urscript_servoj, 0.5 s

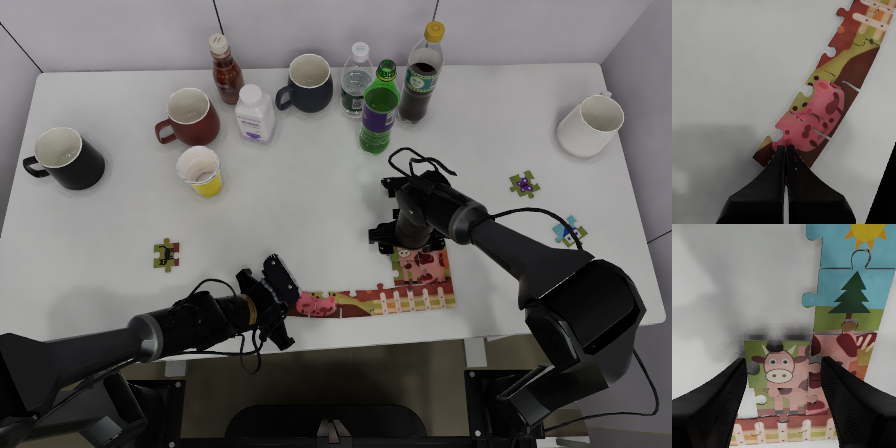R joints 31 102 -61 -4 56 31, 262 -150 19, -2 -4 -100, 5 -100 3, 59. L joints -55 82 -27 2 8 -1, 164 63 14, 27 -45 -85, -85 -53 2, 0. Camera -3 -2 848, 35 -3 -94, -2 -100 2
servoj([0.5389, 1.7718, -1.0579, -0.0643, 0.9826, 0.5347]) # right
rq_move(103) # right
servoj([-0.9557, 1.4228, -0.4687, 0.0364, 0.1343, -0.0135]) # left
rq_move(255) # left

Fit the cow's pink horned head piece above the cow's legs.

servoj([0.5344, 1.7596, -1.0546, -0.0643, 0.9773, 0.5347]) # right
rq_move(132) # right
servoj([-0.9471, 1.4254, -0.4507, 0.0217, 0.1524, 0.0010]) # left
